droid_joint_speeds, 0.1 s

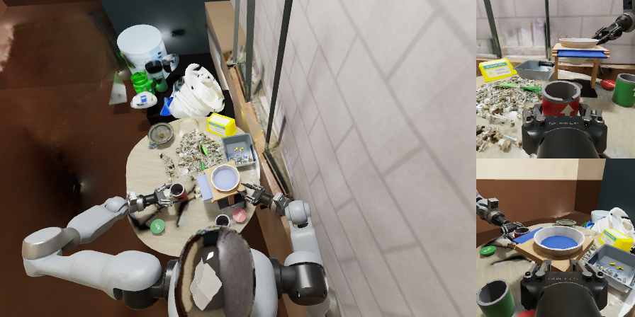R joints -85 68 30 123 1 -27 -52, 388 -58 183, 52 76 -39, 83 -56 1, 37. L joints 21 -14 68 -83 -64 -36 39, 407 243 89, 38 -86 -34, -91 -41 1, 71. Camera -13 -34 1281, 45 -1 -89, -2 -100 1

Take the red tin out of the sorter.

[0.00, 0.00, 0.00, 0.00, 0.00, 0.00, 0.00, 0.64, 0.05, 0.05, 0.00, 0.24, -0.27, -0.06, 0.15, 0.70]
